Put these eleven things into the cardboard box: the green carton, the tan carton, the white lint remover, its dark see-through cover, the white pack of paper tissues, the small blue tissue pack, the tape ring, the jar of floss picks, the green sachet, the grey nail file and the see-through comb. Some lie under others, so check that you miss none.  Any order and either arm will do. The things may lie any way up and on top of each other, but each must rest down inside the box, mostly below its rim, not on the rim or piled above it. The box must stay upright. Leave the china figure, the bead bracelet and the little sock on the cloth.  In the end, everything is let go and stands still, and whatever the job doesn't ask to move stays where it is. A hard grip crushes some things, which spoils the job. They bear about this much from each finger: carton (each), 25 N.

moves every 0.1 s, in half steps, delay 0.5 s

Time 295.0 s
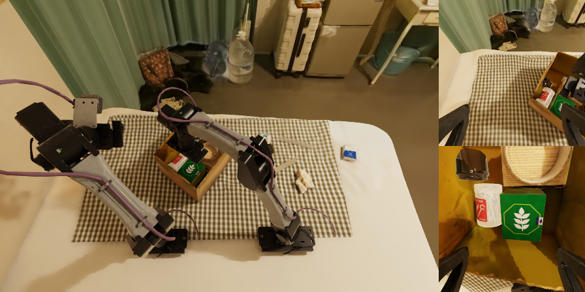C557 R470688364487599510580516442088 L418625347496559581600505502090

R602480504499486494500
R600482504499486494500
R600484504499486492500
R600488500499486492500
R600490500499486492500
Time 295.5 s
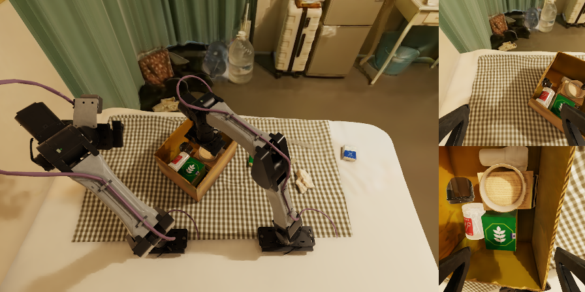C557 R489686368493600506581509443083 L418625347496559581600505502090

R601492498499486492495
R599492498499486492495
R597496499499486494500
R597498497501486496500
R595502497502484498500
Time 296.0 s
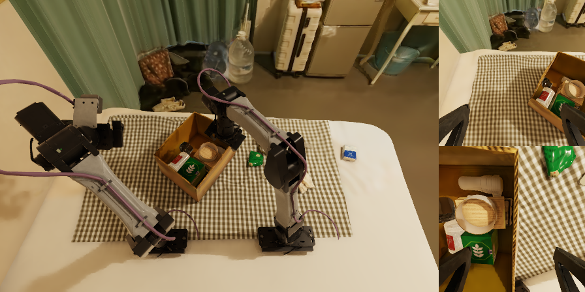C557 R509685372498600504583504445081 L418625347496559581600505502090

R592502502504484499500
R587504507506484501500
R585508507506484501500
R585512507506484501500
R585512507506484501500
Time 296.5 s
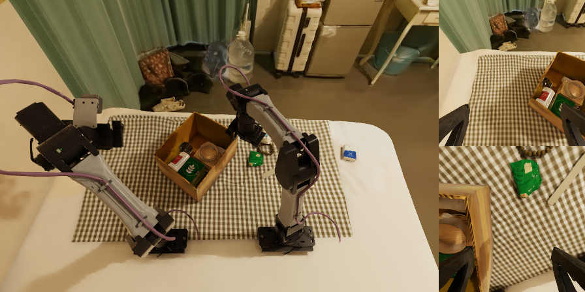C557 R527687374502600502584499446078 L418625347496559581600505502090

R585512507508484501500
R583510507508484501500
R583510507508484499500
R581510508508484499500
R583512507508484499500
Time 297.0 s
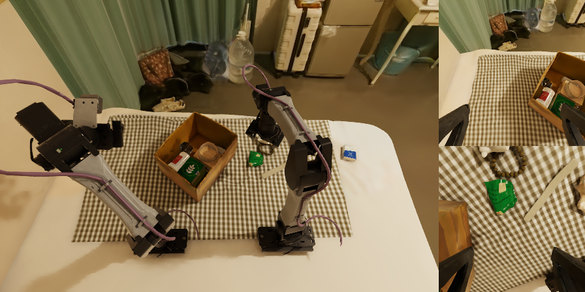C557 R545691376503600501586498449078 L418625347496559581600505502090

R583516507506484499500
R583518507506484499500
R581524510504482499500
R581530508502482500495
R581536510500484500495
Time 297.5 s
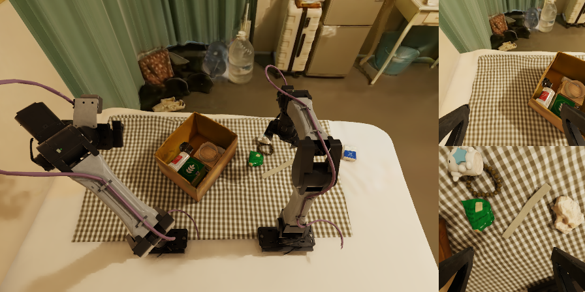C557 R564694378504600503587498451078 L418625347496559581600505502090

R579532510500484500500
R579528512502484500500
R580522518504484499500
R583516522508484499500
R583516524508484499500
